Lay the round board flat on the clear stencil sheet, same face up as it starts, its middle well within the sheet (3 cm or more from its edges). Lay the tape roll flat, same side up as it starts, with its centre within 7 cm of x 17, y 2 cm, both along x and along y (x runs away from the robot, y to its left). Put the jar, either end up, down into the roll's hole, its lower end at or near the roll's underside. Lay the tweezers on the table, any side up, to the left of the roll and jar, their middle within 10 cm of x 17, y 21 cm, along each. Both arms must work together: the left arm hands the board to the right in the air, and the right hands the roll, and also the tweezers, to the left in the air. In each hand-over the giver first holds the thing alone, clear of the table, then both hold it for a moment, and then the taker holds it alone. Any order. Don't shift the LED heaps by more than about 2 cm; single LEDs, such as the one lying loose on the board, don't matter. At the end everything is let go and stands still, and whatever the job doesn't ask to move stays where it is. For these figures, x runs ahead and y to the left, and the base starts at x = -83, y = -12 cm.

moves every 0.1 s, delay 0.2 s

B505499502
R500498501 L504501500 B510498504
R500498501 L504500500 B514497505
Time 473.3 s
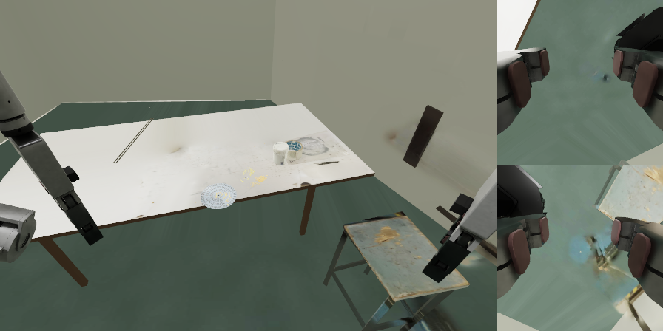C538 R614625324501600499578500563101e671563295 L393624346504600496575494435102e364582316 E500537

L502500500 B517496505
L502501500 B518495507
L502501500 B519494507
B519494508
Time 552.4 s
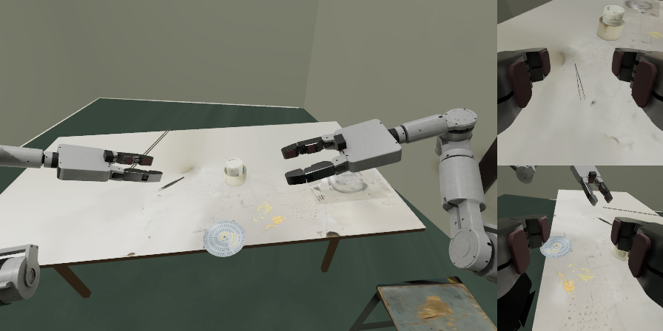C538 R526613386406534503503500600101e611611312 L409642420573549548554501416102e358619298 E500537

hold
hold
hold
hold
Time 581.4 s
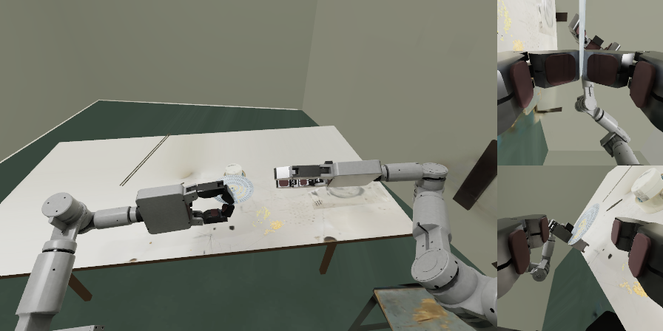C538 R522624390401512508514587547101e594616309 L491631376598500518500400499004e396642276 E500537

R490509493475502509500e486503495
R493507494481501507500e490502496
R495504496489500504500e494501498
R498500499496500501500e498500499
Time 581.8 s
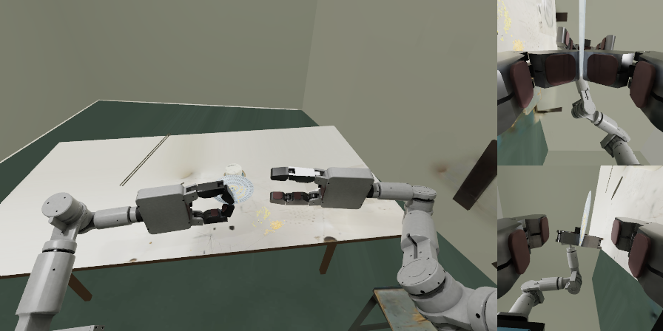C538 R518629387400502510503600506101e587619306 L491631376598500518500400499004e396642276 E500537

hold
hold
hold
hold
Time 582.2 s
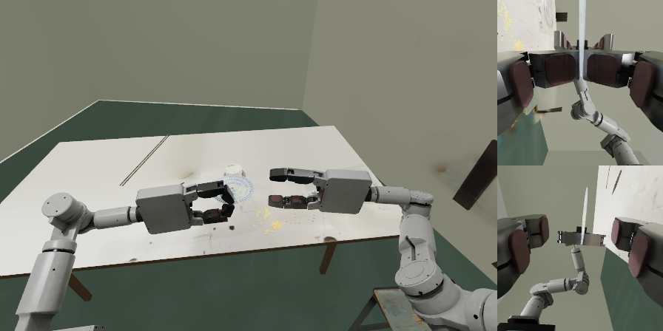C538 R517629386400501510501600500101e585619305 L491631376598500518500400499004e396642276 E500537

hold
R477502503e488498498
R435507509e467494495
R426506506e462492494
R460501499e480495497
R491499499
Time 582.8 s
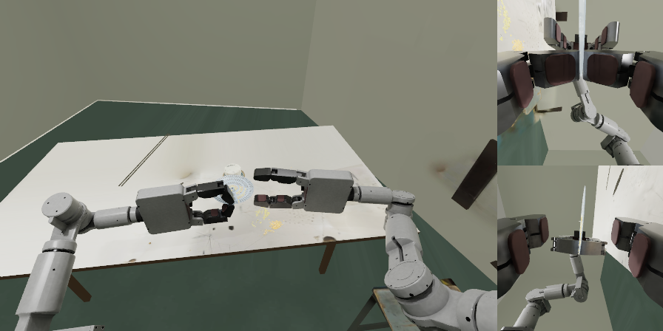C538 R501631388400501509501600499101e579618305 L491631376598500519500400499004e396642276 E500537

hold
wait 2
R500499500500500500460
R500499500500500500460
R500499500500500500460
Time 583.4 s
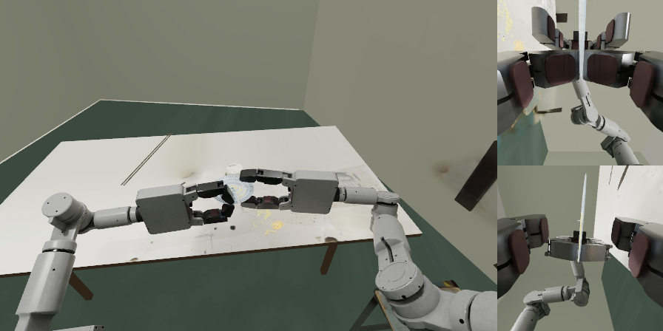C538 R494631388400501508501600499079e575617304 L491631376598500518500400499004e396642276 E500537

R500499500500500500460
R500499500500500500485
R500499500500500500486
hold
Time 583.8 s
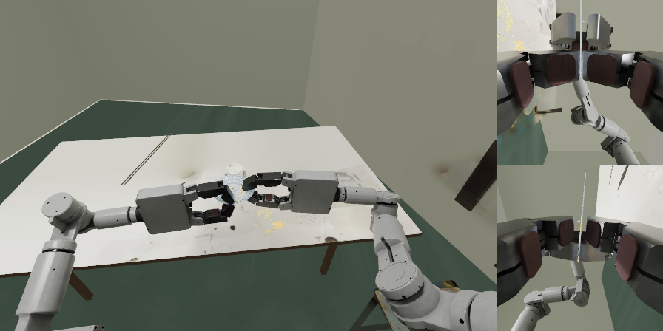C538 R494631387400500508500600499016e575617304 L491631376598500518500400499004e396642276 E500537

hold
R501500501501500500506
hold
hold
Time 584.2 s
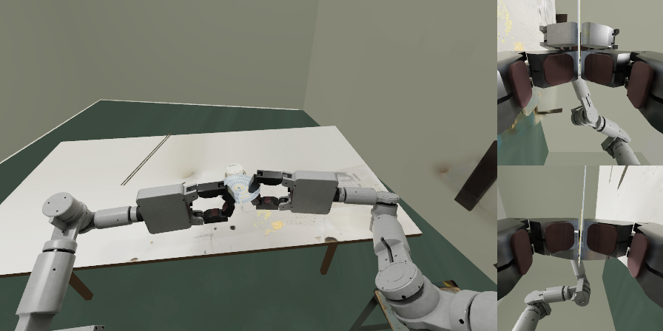C538 R494632387400500508500600498003e575617303 L491631376598500519500400499004e396642276 E500537

R501499501501500500505
R501499501501500500505
hold
hold
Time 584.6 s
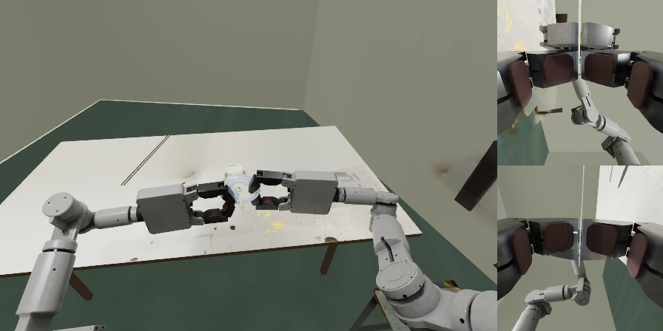C538 R494632387400500508500600499003e575617304 L491631376598500519500400499004e396642276 E500537

hold
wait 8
L500499500500500500540
L500499500500500500540
L500500500500500500540
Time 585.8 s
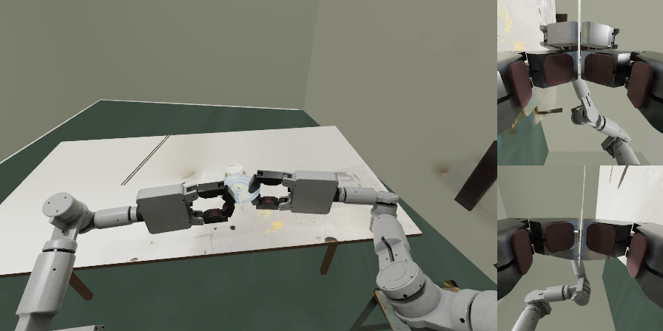C538 R494632387400500508500600499003e575617304 L491631376598500519500400499018e396642276 E500537

L500499500500500500540
L500499500500500500540
L500500500500500500521
L500500500500500500505
